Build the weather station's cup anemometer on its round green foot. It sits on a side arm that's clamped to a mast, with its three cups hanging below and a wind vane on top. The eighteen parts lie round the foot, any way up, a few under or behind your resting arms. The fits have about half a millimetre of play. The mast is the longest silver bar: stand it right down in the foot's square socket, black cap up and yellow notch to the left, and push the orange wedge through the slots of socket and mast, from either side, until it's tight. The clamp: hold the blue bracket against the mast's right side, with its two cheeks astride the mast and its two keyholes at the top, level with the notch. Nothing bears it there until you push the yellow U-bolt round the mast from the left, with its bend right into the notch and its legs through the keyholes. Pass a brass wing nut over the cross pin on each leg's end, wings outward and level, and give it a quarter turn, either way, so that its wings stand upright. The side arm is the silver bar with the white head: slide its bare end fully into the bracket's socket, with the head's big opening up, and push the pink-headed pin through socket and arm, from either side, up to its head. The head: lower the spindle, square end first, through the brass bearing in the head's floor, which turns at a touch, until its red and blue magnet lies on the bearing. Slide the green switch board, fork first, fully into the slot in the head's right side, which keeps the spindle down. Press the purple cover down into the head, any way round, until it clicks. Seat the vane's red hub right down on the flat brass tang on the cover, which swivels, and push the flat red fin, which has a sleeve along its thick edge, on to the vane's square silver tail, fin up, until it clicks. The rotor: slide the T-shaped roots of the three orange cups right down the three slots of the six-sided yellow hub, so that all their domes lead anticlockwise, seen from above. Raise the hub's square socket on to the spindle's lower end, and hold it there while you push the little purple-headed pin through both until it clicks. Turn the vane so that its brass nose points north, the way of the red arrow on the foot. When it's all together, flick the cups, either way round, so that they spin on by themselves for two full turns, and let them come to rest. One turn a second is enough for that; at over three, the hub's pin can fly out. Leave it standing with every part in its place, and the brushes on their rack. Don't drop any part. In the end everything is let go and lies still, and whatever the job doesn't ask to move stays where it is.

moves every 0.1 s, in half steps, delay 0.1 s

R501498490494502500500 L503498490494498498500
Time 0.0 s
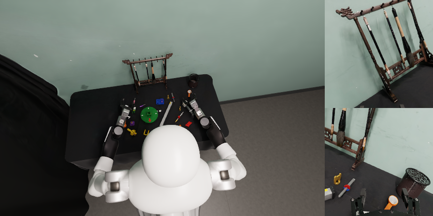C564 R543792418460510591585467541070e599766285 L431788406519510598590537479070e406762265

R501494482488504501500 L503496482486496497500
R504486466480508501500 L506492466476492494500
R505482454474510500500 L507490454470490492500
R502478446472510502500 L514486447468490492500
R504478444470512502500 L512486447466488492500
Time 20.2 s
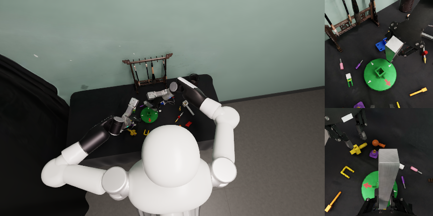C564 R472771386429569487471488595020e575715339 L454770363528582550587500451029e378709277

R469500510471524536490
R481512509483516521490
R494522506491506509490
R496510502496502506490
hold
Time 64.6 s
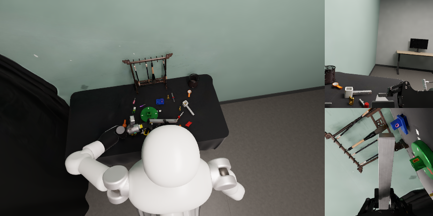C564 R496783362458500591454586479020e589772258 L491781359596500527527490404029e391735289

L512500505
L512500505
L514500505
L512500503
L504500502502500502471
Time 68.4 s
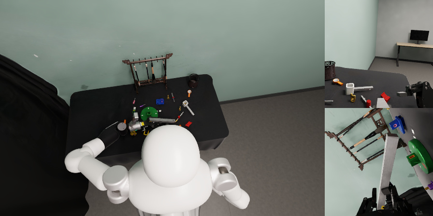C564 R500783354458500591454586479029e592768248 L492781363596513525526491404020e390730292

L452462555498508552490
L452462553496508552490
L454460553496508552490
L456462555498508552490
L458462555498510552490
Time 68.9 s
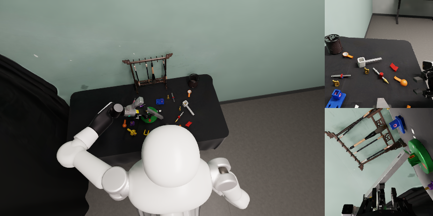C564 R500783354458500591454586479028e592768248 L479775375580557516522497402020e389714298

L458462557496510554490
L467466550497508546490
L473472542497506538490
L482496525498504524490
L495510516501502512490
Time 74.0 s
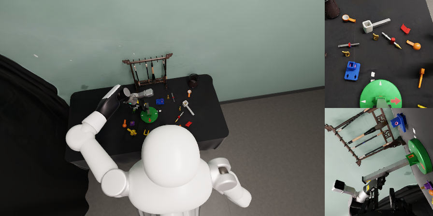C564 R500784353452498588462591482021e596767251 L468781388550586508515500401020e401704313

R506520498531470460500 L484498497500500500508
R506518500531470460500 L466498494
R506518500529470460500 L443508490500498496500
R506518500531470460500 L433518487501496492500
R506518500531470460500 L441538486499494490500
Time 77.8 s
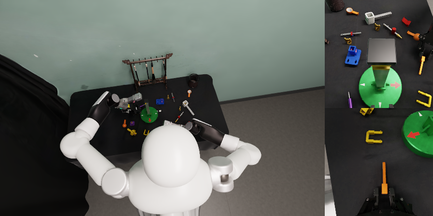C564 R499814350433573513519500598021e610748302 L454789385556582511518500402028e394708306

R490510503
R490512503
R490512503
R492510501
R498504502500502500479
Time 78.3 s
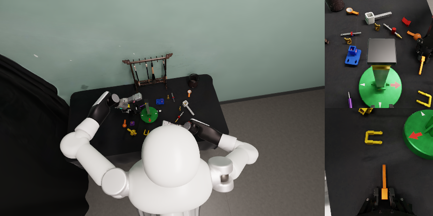C564 R496816351432573513518500598021e608749303 L454789385556582511518500402028e394708306

R500502502500502500479
R502502500500500500489
R502502500500500500489
R502502500500500500489
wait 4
R508476499
R514452497
R510442527502494502490
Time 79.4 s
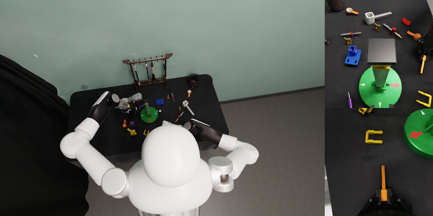C564 R497814350433573513519500598011e608749304 L454789385556582511518500402028e394708306

R506450555502486506490
R497472578503486508490
R486492581504486506490
R479504573502484506490
R483500551502490504490
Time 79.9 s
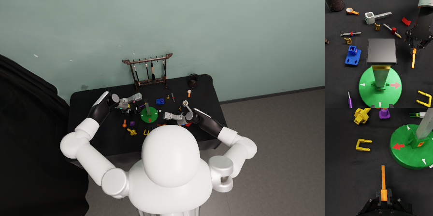C564 R497808364428569505507501600011e605745311 L454789385556582511518500402028e394708306

R483500551502490504490
R480502559499486508490
R479502573501486508490
R483502551502490504490
R483500541500492502490
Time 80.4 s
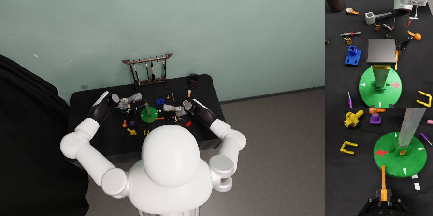C564 R494809378425566497496500600011e592745321 L454789385556582511518500402028e394708306

R485500539500490504490
R485500539502492504490
R486500531502494502490
R488500523500494502490
R489498521
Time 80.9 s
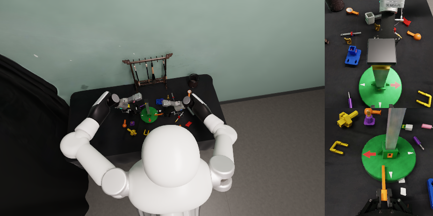C564 R492810387423564492489500599011e581744327 L454789385556582511518500402028e394708306

R491498513500498502490
R487496507
R486496505500496502490
R480496505
R480496507
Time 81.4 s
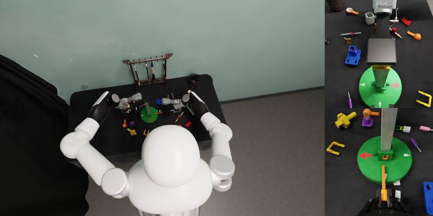C564 R490811390423563490487500599011e575743329 L454789385556582511518500402028e394708306

R486496503
R492496501
R494498500
R494498500
R496496500
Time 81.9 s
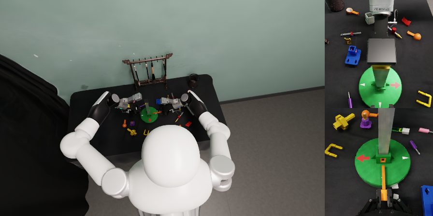C564 R488811390423563489487500599012e572743330 L454789385556582511518500402028e394708306

R496496500
R496498498
R496498498
hold
hold
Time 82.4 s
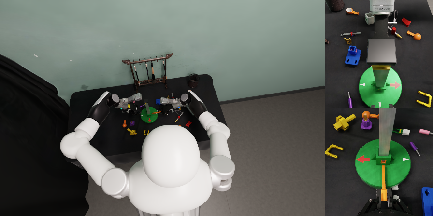C564 R488810390423563489486500599012e572742330 L454789385556582511518500402028e394708306

hold
R496500500
R492500499
R492500499
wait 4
R498500502
hold
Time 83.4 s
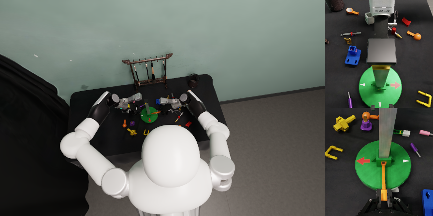C564 R486810390423563489486500599012e571742330 L454789385556582511518500402028e394708306

hold
hold
hold
R498500502502500500490
R494500500
R492498497
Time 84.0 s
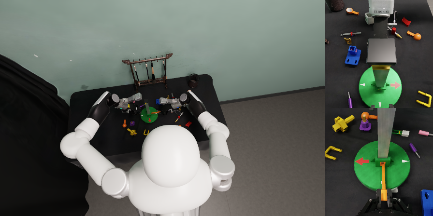C564 R486810390423563490487500599012e571742330 L454789385556582511518500402028e394708306

R490498497
R490500497
R488500497
R492498499
hold
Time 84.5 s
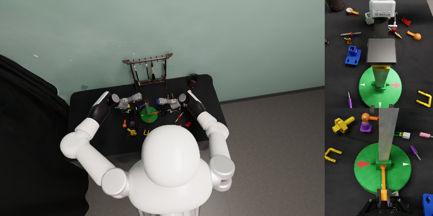C564 R484810390423563490486499599012e570743330 L454789385556582511518500402028e394708306

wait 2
R492500499
R484498499
R478498497
R478498497
R480498497
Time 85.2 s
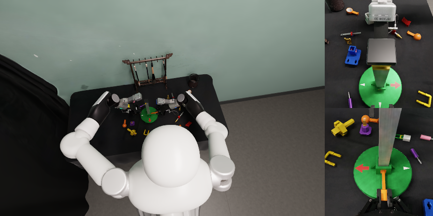C564 R481810389423563490486499599012e568743330 L454789385556582511518500402028e394708306

R478498497
R480500497
R480500497
R488500499
R488500499
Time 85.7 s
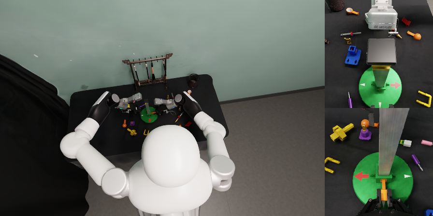C564 R477809389423562490486499599012e566743331 L454789385556582511518500402028e394708306

R486500499
R486500499
R490502499
R488502499
R490502497
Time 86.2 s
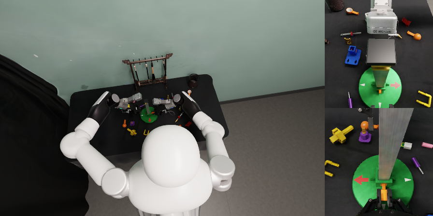C564 R474809389423563489486500599012e564742331 L454789385556582511518500402028e394708306

R492502497
R494502498
R494502498
R494502498
R496502498
R496502498
R496502498
R496502498
R496502498
R496502498
R496502498
R496502498
R496502500
R498500502
R500500500502500500514
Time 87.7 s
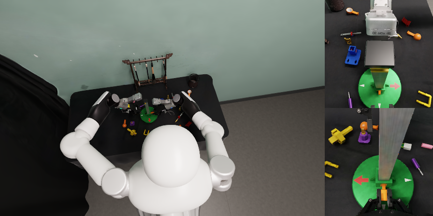C564 R474809389423562490486499599012e564742331 L454789385556582511518500402028e394708306

R500500500502500500510
R500502500500500500507
hold
hold
hold
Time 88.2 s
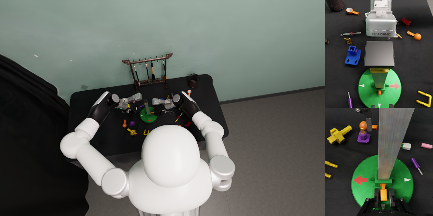C564 R474810389423563490487499599021e564742331 L454789385556582511518500402028e394708306

R512488501
R526478502
R551470512506496494510
R567466517511492491510
R573478523525482480507
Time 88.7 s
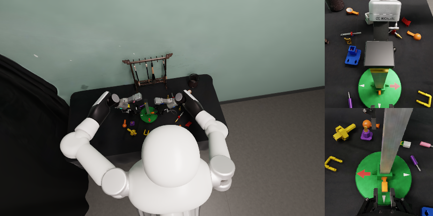C564 R480805389424565489483497599026e570740331 L454789385556582511518500402028e394708306

R570492525536474468500
R557492524540470467500
R548492525540470467500
R543494523538470467500
R537492523538470467500
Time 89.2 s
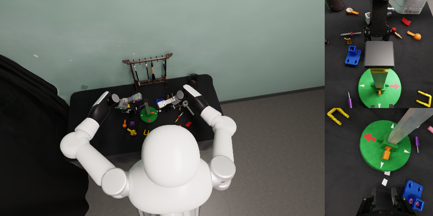C564 R495804395447585498457475587030e577731334 L454789385556582511518500402028e394708306

R531492522540470467500
R525494522540470467500
R519494519538470467500
R513494519538470467500
R505494518538470467500
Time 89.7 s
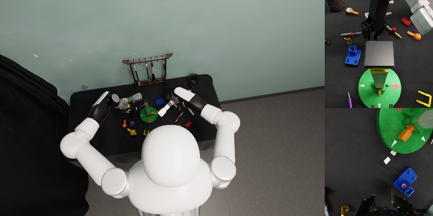C564 R503803401474594520427467559030e578723337 L454789385556582511518500402028e394708306

R497494516538470469500
R489494513538468469500
R485496513538468467500
R475496512538470467500
R471496512536470466500
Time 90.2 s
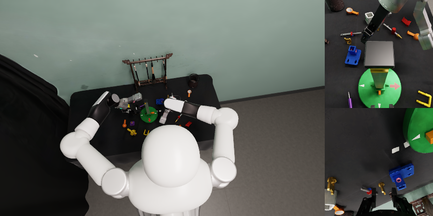C564 R502802406493587549406477526030e573718339 L454789385556582511518500402028e394708306

R465496510534470466500
R461496509534470468500
R464498504526478478500
R474500502515488487500
R488500503506496494500
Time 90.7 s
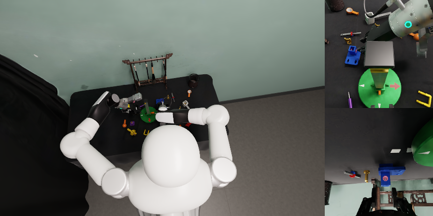C564 R494801408499571570400499500030e562716340 L454789385556582511518500402028e394708306

hold
hold
hold
R501514518
R500526530
R502526524
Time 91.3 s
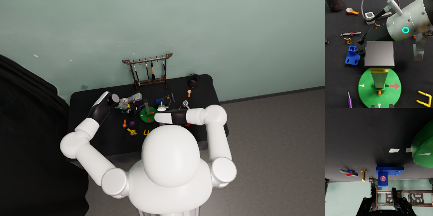C564 R493803411499570571400500499030e559717340 L454789385556582511518500402029e394708306

R501522520
R499520518
R499518516
R499514512
R499510512e496522496
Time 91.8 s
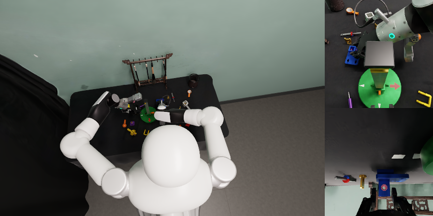C564 R493808416499570571400500499030e556721339 L454789385556582511518500402029e394708306

R499510510e496522494
R501514508
R501512510
R497508508
R498504504500500500469
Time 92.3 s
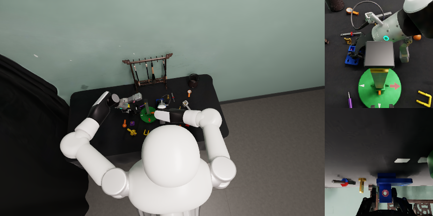C564 R494810418499570571400500499030e555724338 L454789385556582511518500402029e394708306

R498500502500500500469
R498500500500500500479
R498500500500500500479
R498500500500500500479
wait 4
R500482496 L501506482502488496516
R501466492 L505514462507474490516
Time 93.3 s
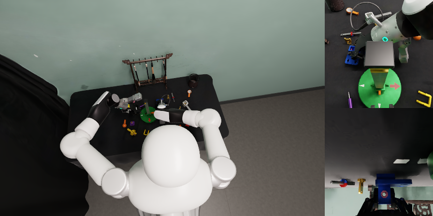C564 R493810418500570571400501499022e555724338 L454789385556582512519501402031e393709304

R507444484 L505528432511460487511
R516434475 L508534414513452485500
R547456489 L509538400513448483500
R574482505 L511538401513448481500
R577496511 L513538399511450481500
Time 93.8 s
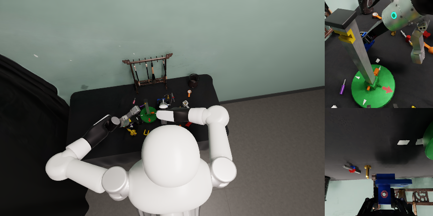C564 R499800414499570571400500498022e564718340 L456795369554570546558509419044e380713282

R558496508 L513542399511448481500
R528496504 L515542399511448481500
R512498503e514506497 L515546395509450481500
Re506508498 L517542401509452483500
L522542405509456483500
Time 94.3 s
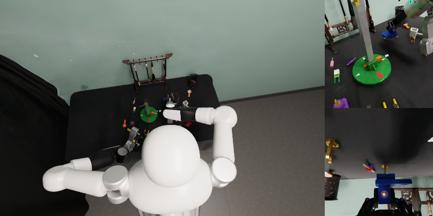C564 R508800415499570571400501498022e572716339 L457802348533552578590507457044e378719270

L523532429505472486500
L517528451501484490500
L507510480502492496500
L509506491
L502502498
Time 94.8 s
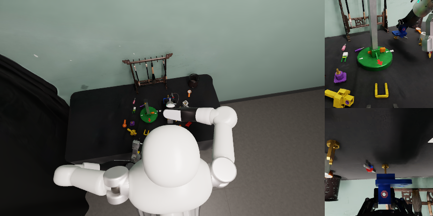C564 R508800415499570571400501499022e573717339 L460808336521546586597501476044e383732272

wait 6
L505508516
L510518531
L513518543
L511518541
L508514537
